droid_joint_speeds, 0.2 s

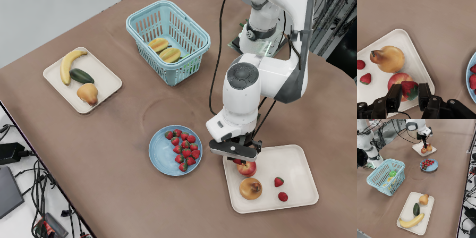R joints 15 14 15 -124 12 146 -8, 506 326 132, 4 24 -97, 49 -85 -19, 25. Camera 839 410 966, -31 -34 -89, -74 67 0

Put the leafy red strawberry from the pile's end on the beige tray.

[0.28, -0.09, 0.02, -0.06, -0.39, -0.04, 0.50, 1.00]
